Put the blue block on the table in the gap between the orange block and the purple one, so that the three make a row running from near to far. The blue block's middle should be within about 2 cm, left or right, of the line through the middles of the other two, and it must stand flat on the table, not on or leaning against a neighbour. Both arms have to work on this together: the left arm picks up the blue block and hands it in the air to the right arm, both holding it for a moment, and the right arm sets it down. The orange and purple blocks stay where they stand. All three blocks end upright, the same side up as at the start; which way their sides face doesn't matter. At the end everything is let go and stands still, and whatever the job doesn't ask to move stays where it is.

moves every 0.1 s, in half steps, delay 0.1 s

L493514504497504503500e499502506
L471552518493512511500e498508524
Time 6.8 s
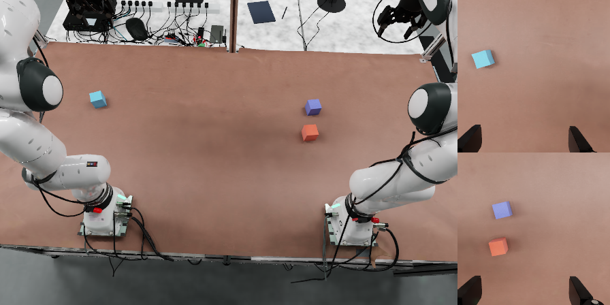C564 R652670451500600492600500491089e641627343 L385675466501600494600500506089e377627355

L438608536485526521500e496516550
L401670552475546533500e493528581
L378726563465564541500e492542607
L410678550472552530500e495536587
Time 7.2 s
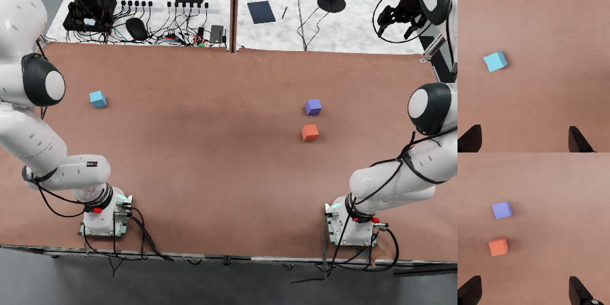C564 R652670451500600492600500491089e641627343 L373693471486598486599513489089e376630363

L405696543463562532500e497546596
L393706534457578535500e499556598
L378730526445596538500e501568605
L385750515436604536500e504580610
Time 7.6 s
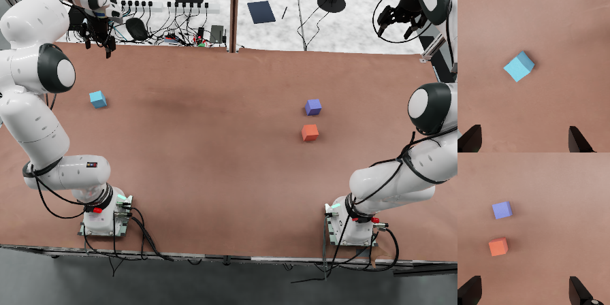C564 R652670451500600492600500491089e641627343 L358726477462589475585523452089e375639378

L402744507431602530500e505588606
L424714500433594523500e508584593
L443664496442580517500e508570568
L461602499458558510500e508544541
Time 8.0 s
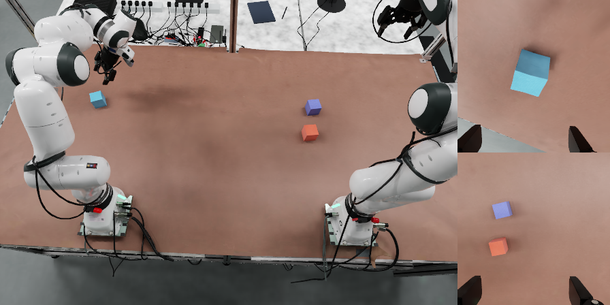C564 R652670451500600492600500491089e641627343 L345764476438573471550508414089e375650392

L477540503478536507500e506518516
L484498506489522503500
L487476509497514503500
L488474507500510502500
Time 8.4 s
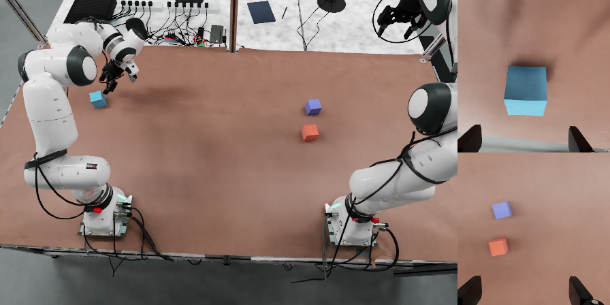C564 R652670451500600492600500491089e641627343 L344772476433569472539500408089e376656397

L490478506500508502500
L491482504500508502500
L491486502500506502500
L494492499
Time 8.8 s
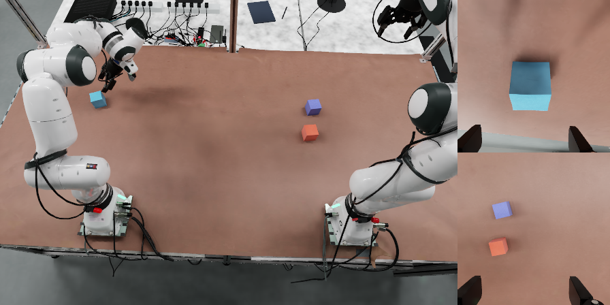C564 R652670451500600492600500491089e641627343 L343769477432568473536500407089e376655396

L497496495
L499500496
hold
hold
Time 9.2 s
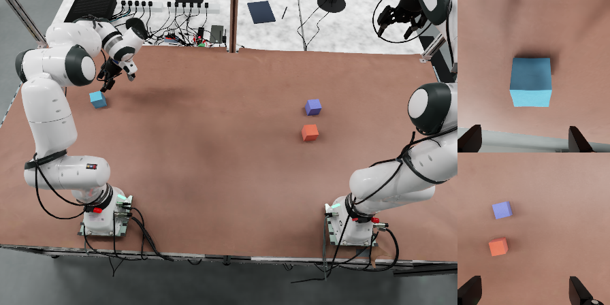C564 R652670451500600492600500491089e641627343 L342769476431568474535500406089e376654396

hold
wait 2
L492528498
L483556494
L476580490
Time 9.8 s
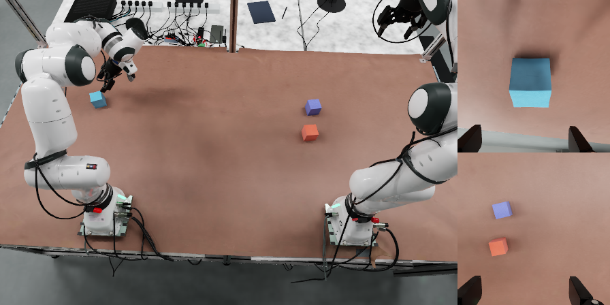C564 R652670451500600492600500491089e641627343 L341770476431568475534500406089e376654396

L478578490
L480578491
L483568496
L484560496
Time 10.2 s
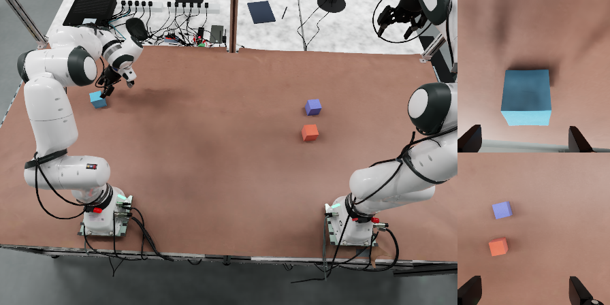C564 R652670451500600492600500491089e641627343 L338780474431568474533498406089e375657398

L486552499
L488546499
L490540500
L492536500
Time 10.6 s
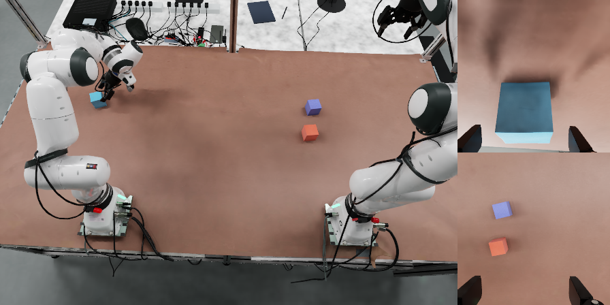C564 R652670451500600492600500491089e641627343 L336785473431568474533498406089e374660400

L492534500
L492534500
L492534500504496501500
L494530501
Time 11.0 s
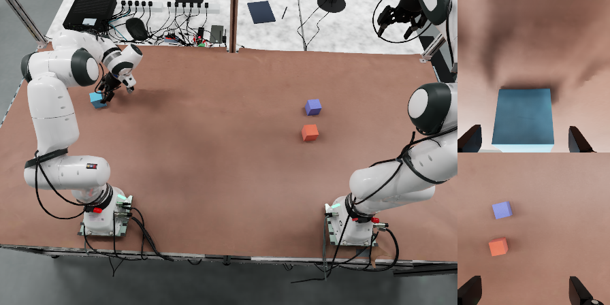C564 R652670451500600492600500491089e641627343 L335788473431568475533498406089e374661401

L496524501
L498520501
L498516501504496501500
L498514501
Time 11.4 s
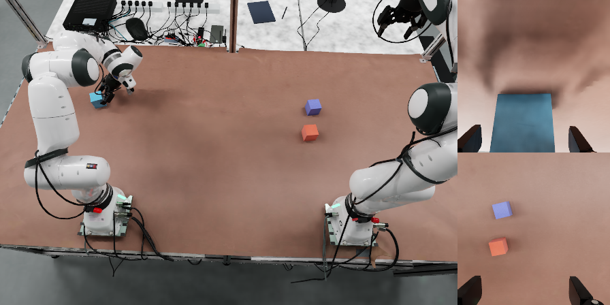C564 R652670451500600492600500491089e641627343 L335790473431568475533499406089e374662402

L500512502
L501506502
L505502505
L505498505
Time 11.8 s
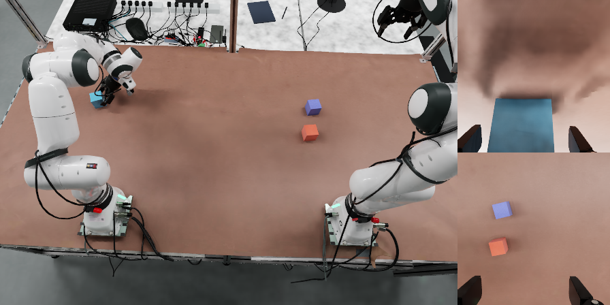C564 R652670451500600492600500491089e641627343 L334791472431568475534500406089e373663402

L502498507
L501498504
hold
hold
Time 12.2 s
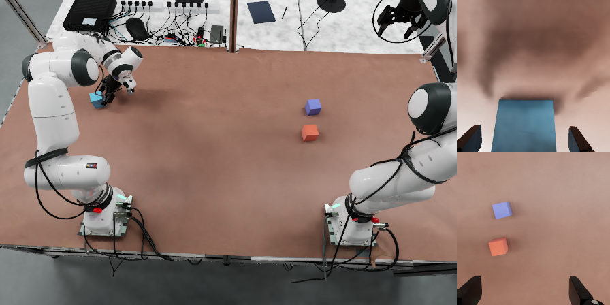C564 R652670451500600492600500491089e641627343 L335791473431568475534500406089e373663402

hold
hold
R490504498 L499498498498500500460
R483510494502498500500 L499498498498500500460
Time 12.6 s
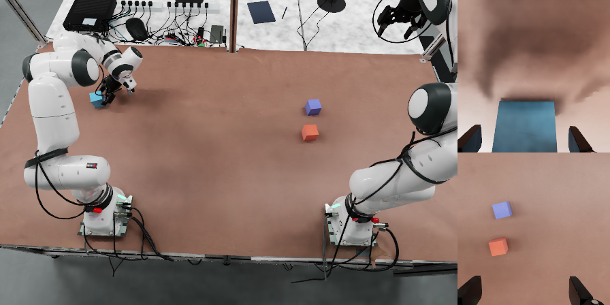C564 R652670451500600492600500491089e641627343 L335791473431568475534500406087e373663402

R460522488502494500500 L499498498498500500460
R441532481504492501500 L500498498498500500460
R425538471506492501500 L500498498500500500460
R417538461508492502500 L500500498500500500460
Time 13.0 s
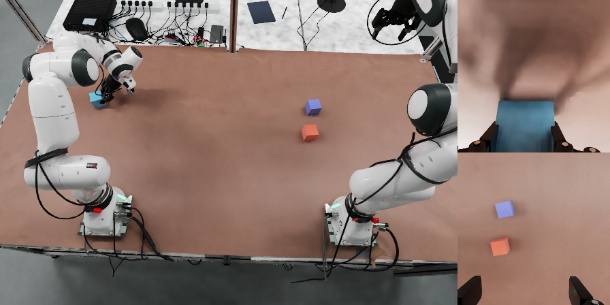C564 R646675452500600492600500495089e640627341 L335791473431568475535500406054e373663402

R415538452510492502500 L500500498500500500460
R416536449510492502500
R418538449509492504500 L502490499
R417540451509494504500 L507480498
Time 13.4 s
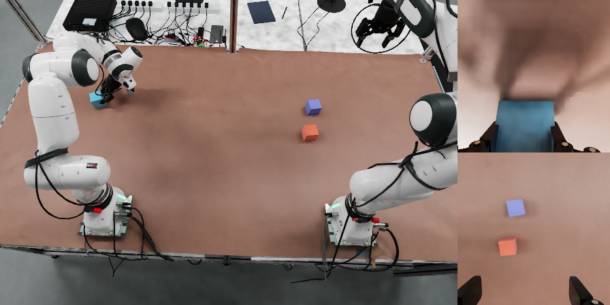C564 R634681448501600495600499501089e638626335 L335791473431568475535500406054e373663402

R417542453509494504500 L516454494
R416542455509494506500 L525428490
R416540455509494506500 L545412484500494500490
R420536456509494506500 L562408474499490498490
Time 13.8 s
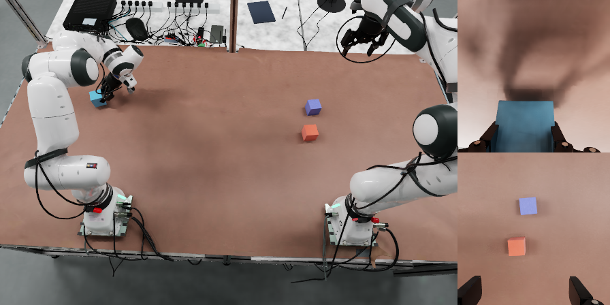C564 R622687444501600497600500506089e637625328 L337785474430567475535501406054e374661401

R441526463509496506500 L557430469499490496490
R443522463509496506500 L571454462499484496490
R445522466509496506500 L581472454499478496490
R448520469507498506500 L580484452499476496490
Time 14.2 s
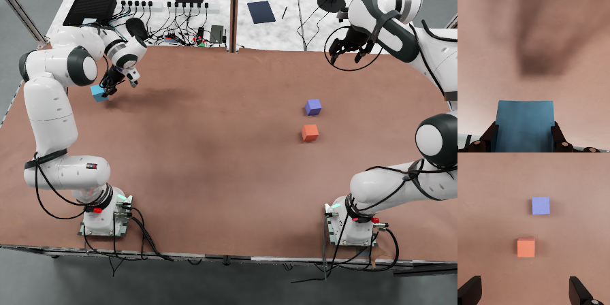C564 R614692441500600500599500511089e637625324 L345776472432567471540500408054e376657398

R442522467507498506500 L589488456501472496490
R440522467507498506500 L594490459501468496490
R444520468507496506500 L591490465503468497490
R443522465507496506500 L594492467502468499490
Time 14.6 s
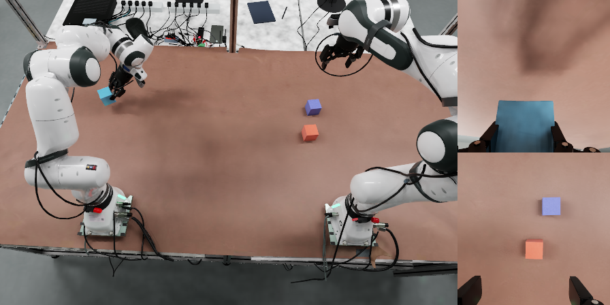C564 R606697438500600502599500514089e637625322 L357775466436567463550500414054e380657398

R441522465507496506500 L598498468502466499490
R445520466507498506500 L594502469500468498490
R445520466507498506500 L598504470500466498490
R443522465507496506500 L600504469500466498490
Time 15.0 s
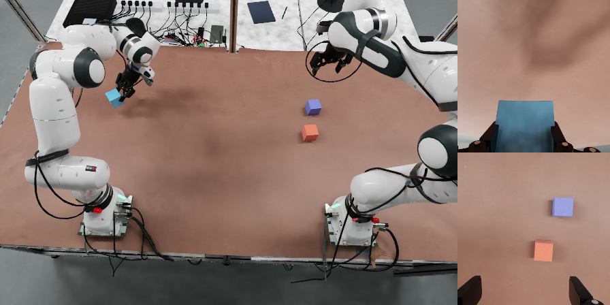C564 R598701436499600503599500517089e636625320 L369773461441567455561500421054e383658398

R446520468507496506500 L595502472500468498490
R444520468507496506500 L597502472500466498490
R442520467506498508500 L602500471500466498490
R448518469506498508500 L595500472500468498490
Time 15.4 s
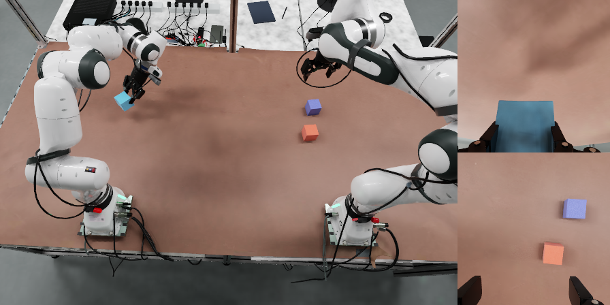C564 R589705433498600505598500521089e636625319 L382773457448567447571500430054e386660400

R446520466507498506500 L600500471500466498490
R446520466507496506500 L604500470500466498490
R448518467507496506500 L597498472500468498490
R446518466507496506500 L602498471500468498490
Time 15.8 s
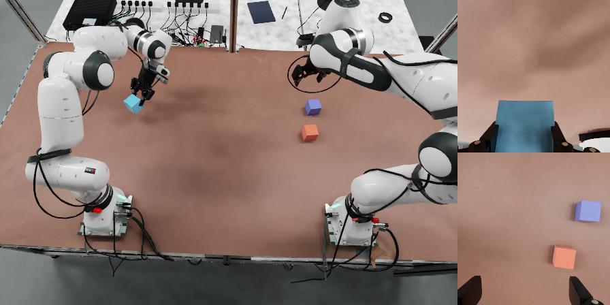C564 R581710431497600507597501525089e635625319 L394772453456568441580500440054e388662401

R446520468507498506500 L604498470500466498490
R450518469505498505500 L599498473500468500490
R447520471505498505500 L602498471500466500490
R443522472505496505500 L604498470500466500490
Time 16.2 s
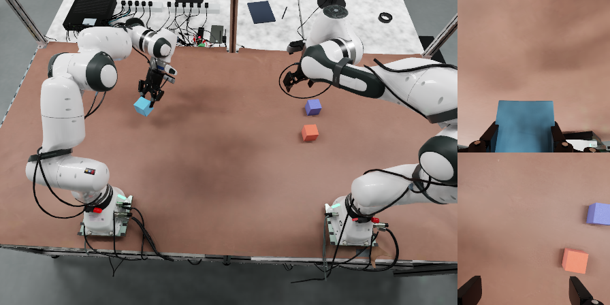C564 R574714427497600509596500528089e634625318 L406772449464568436587501451054e391664401

R446520475505496505500 L599498473498468500490
R443524474504496507500 L602496471498468500490
R440526477504496507500 L604496470498466500490
R443526480502498507500 L599496473500468498490
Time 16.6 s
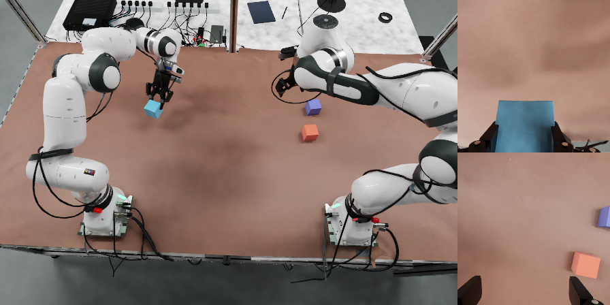C564 R566717424496599512595500531089e634625318 L419771445473568432593501463054e393665401

R441530479503498505500 L602494471500466500490
R437532480501496504500 L606494470500466500490
R441530481501496504500 L601496473500468498490
R440530483503496505500 L605498474500466498490
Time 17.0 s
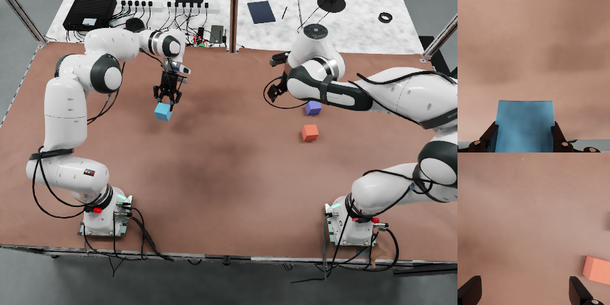C564 R558721421494599514594501534089e632625319 L432770441482567428597501476054e394665401

R440530483503496505500 L607500475500466498490
R444528484503496503500 L601502475502466499490
R444530484503496503500 L603502474502466499490
R442530486503496503500 L606502470500464500490
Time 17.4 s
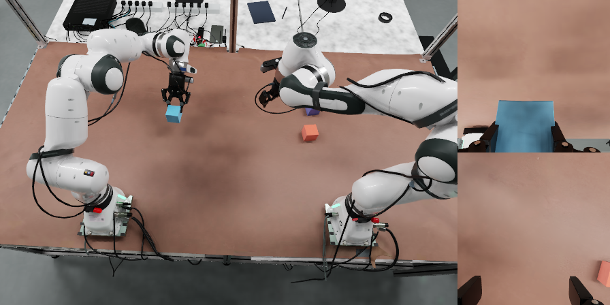C564 R550726418492599514593502537089e631625322 L444769438492568427599500489054e396665400

R448528487506496501500 L598500468500466500490
R447530489506496499500 L599500466500466500490
R445532489506494499500 L601500465500466500490
R449528490506494499500 L595498465500466500490
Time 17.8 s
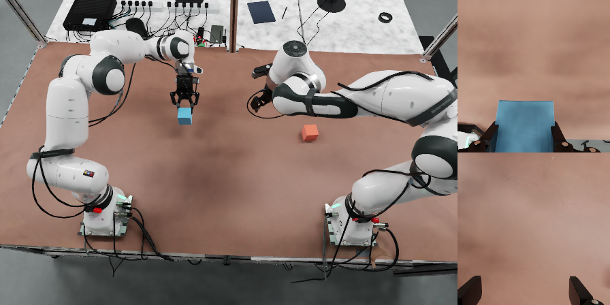C564 R542730415491598516592502540089e628626325 L458769434502568426600500503054e398665400

R445530491506494499500 L597496464500466500490
R443528490506494499500 L598494462502464500490
R444526493506496501500 L589492464501466502490
R440526492506494501500 L590488462501466502490
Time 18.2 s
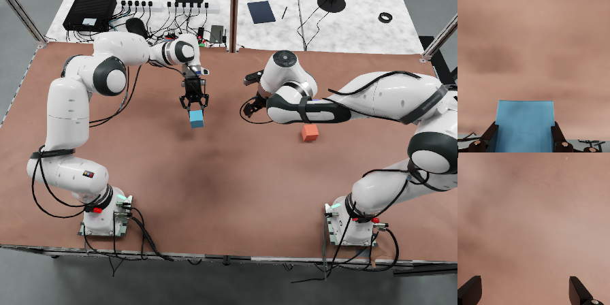C564 R535735412490598517590502543089e626626329 L471769430512567427599499516054e399664399

R437526495506494501500 L592486461501464502490
R439522496504494501500 L587486464501466502490
R434524494504494501500 L587488464501464502490
R434522494504494501500 L585488463501466502490
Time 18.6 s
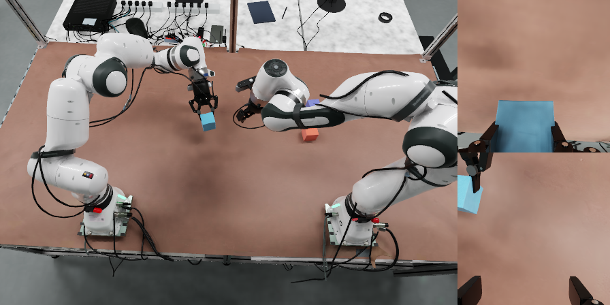C564 R528739410489598519589501547089e624627333 L484768426521568429596499528054e401662397

R435522496504496501500 L580490466500466502490
R451514500 L556490473500474502490
R452514501504496501500 L547492476500476502490
R456512502 L542492481500476502490
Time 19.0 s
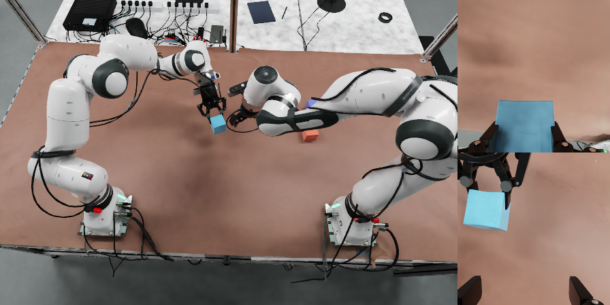C564 R522743408489597520587500549089e621628338 L494768423528567432593499537054e403661395

R457510500506496501500 L541492483500476502490
R459510498 L537492482501478504490
R463508501 L533492483501480504490
R467504502 L529490484501482502490
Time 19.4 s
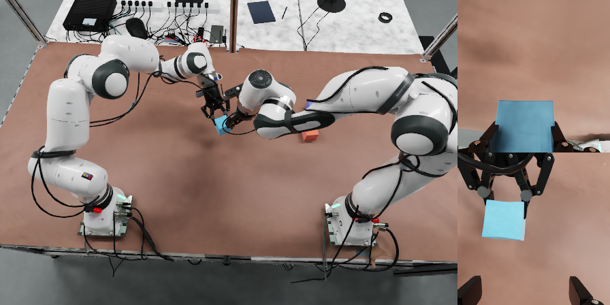C564 R518745407488597521586500550089e619629341 L499767421532568434590500543054e404660394

R468504505501498502500 L526490486500482502490
R468504505 L522492487500482502490
R468504503 L521494489500482502490
R470504503504498501500 L519494488500484502490
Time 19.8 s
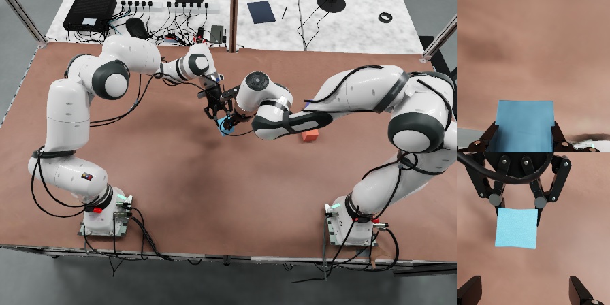C564 R515746406488597520586500551089e618630343 L502767420534568435589500546054e405660393

R476502505 L515494489500486502490
R480498505 L511494490500486502490
R484496506 L508494494500488502490
R485494509 L508494494501488502490
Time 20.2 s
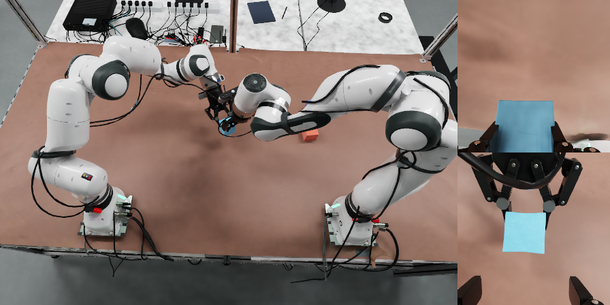C564 R514747406488597521585500552089e617630344 L504767420535567435588500547054e405659393

R485494509 L506492493501488502490
R488496505 L506492493501488502490
R491500502 L502494492500490502490
R496500501 L497496495500494502490
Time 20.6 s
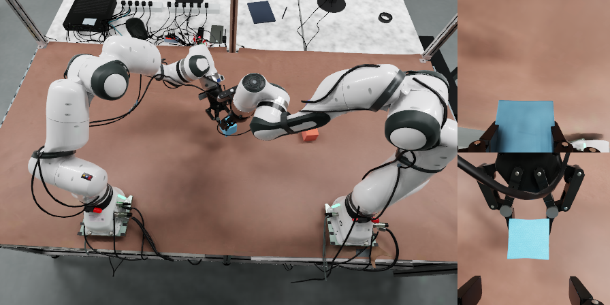C564 R512746407487597522586500552089e617631344 L505766419537567436586500550054e405658392

L496500499
L497502503
L501504504
L503504503
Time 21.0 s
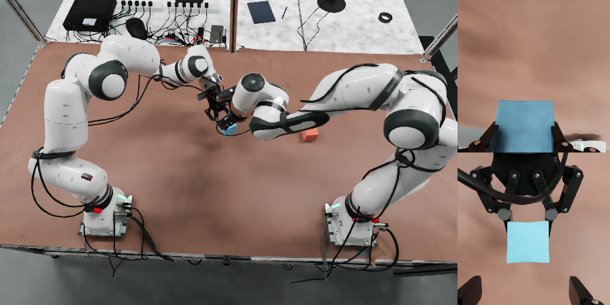C564 R512746407487597522586500552089e616631345 L504766419538568437585501552054e405657391

L504502501
L504502501
L503502503
L503502503
L503502503
L503502503
R496528509 L503502503
R491550518 L503502503
R486568525 L503502503
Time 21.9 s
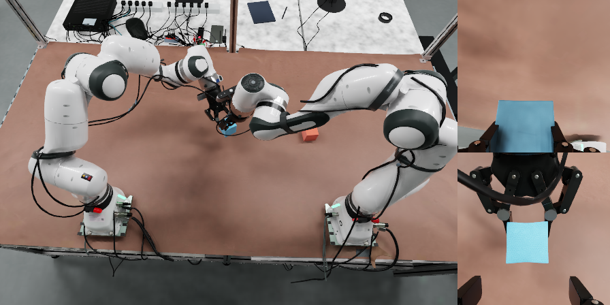C564 R512748407488596523586498552089e616632347 L504766419538568437586501552054e405657391

R482560522 L503500503
R478556521 L503500503
R479548520
R479540518
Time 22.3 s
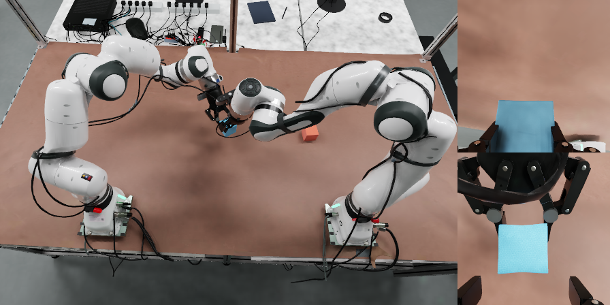C564 R511756410488597522586499552089e613634352 L504766419538568437585500552054e405657391

R482534516
R484530515
R485526513
R487524511
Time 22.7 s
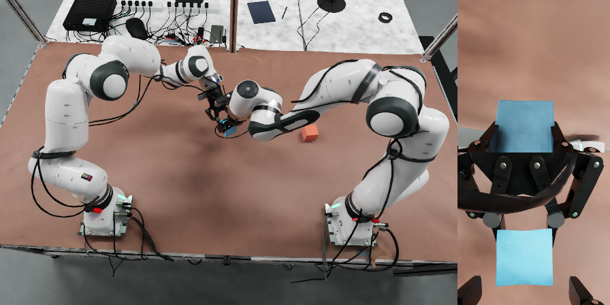C564 R510761412488597522586499552089e611637356 L505766420538568437585500552054e405657391

R487522511
R487522511
R489518510
R490514508
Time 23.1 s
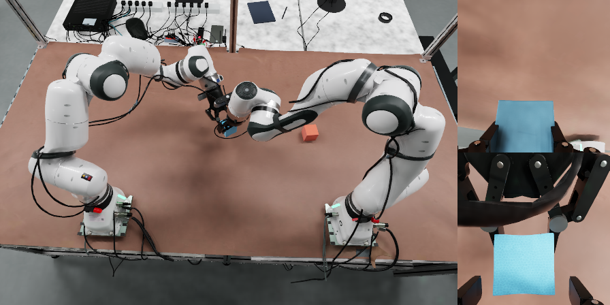C564 R509763413488597522586499552089e610638358 L505766419538568437585500552054e405657391

R490510506
R493506504
R493504504
R493504504
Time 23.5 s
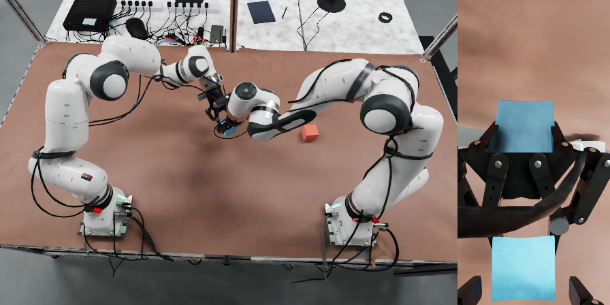C564 R509764413488597522586499552089e609639359 L505766419538568437586500552054e405657391

R495504503
R495504503
R498504501
hold
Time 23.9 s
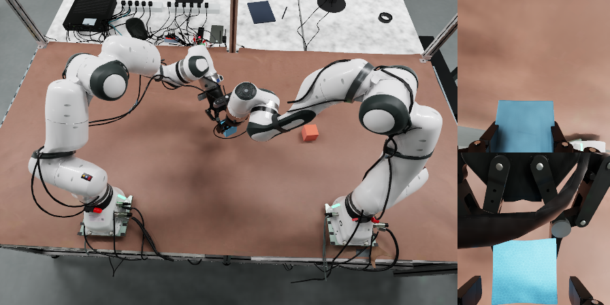C564 R508764414487597522586500552089e609639359 L505766419538568437586500552054e405657391

hold
hold
hold
hold
R502498500500500500460
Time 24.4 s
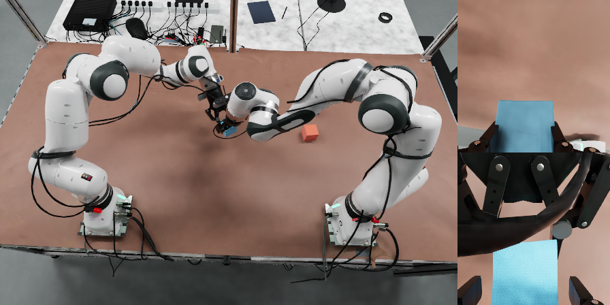C564 R508765414487597522586500552089e608639359 L505766419538568437586500552054e405657391

R502498500500500500460
R502498500500500500460
R502498499500500500460
R500498498500500500460
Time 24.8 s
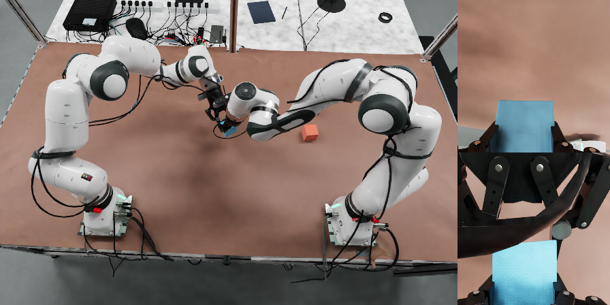C564 R508765414487597522586500552054e608639359 L504766419538568437586501552054e405657391

R500498498500500500460
R500498498500500500460
R500498498500500500460
hold
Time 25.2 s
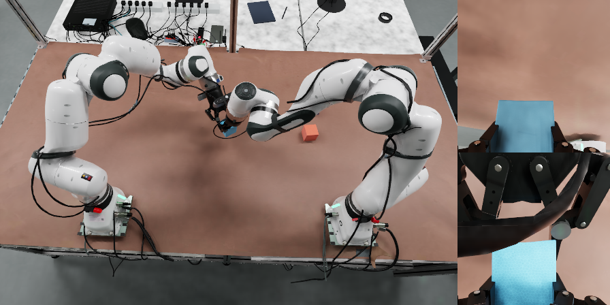C564 R508765414487597522586500552054e608639359 L504766419538567437586500552054e405657391

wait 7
L500500502502500500536
L500500502502500500536
L496496507502500500536
L493494513502500500526
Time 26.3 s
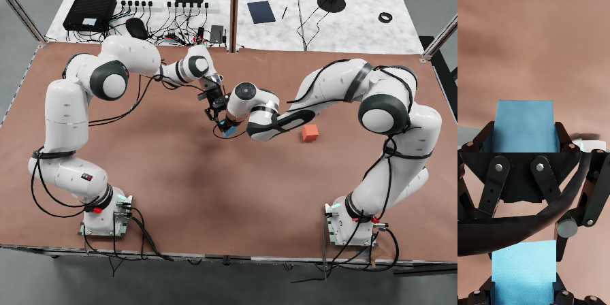C564 R507764413487597522585500552054e608639359 L504766419538567437586500552076e405657392

L481488526501500502513
R503500503 L472482538
R525500508 L463478551
R544502513500504500490 L455476559
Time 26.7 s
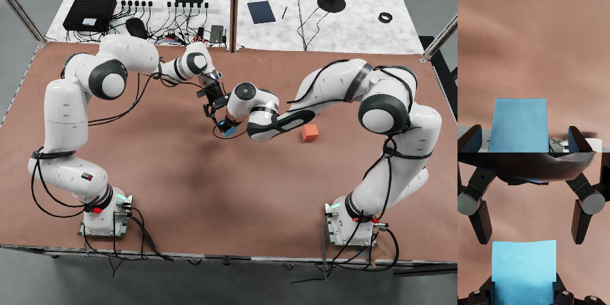C564 R507764413487597522585500552054e609639359 L503763424540567437585499553089e403657392

R574504518500508500490 L455480557
R596504519500510500490 L461486552
R609502518500512500490 L467492543501504504500
R616500516500512500490 L473498535501504504500
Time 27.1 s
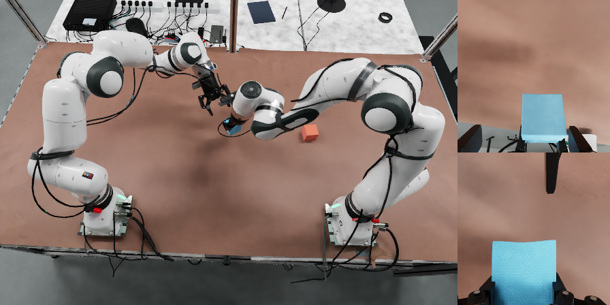C564 R517766418488597523588499548054e612637358 L498757432540567438585499553089e401657393

R616498512500512500490 L476504529501504504500
R615496511500512502490 L479508526501504506500
R613496511500510502490 L483512520501504506500
R613498511500510502490 L486514517501504506500
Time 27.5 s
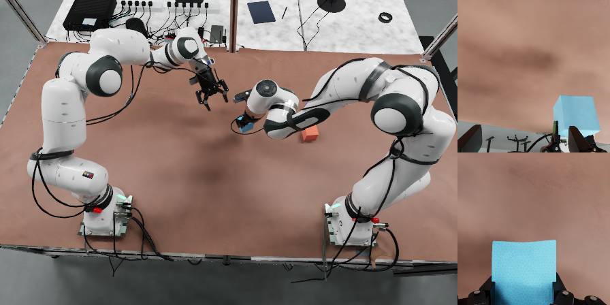C564 R532767421490597524591500541054e617634355 L495755435540567438585498553089e400657394

R611498511500510500490 L488516514499504506500
R610498512500510500490 L489518512499504506500
R608498512500508500490 L489518510499504506500
R608496514500508502490 L492520508501504506500
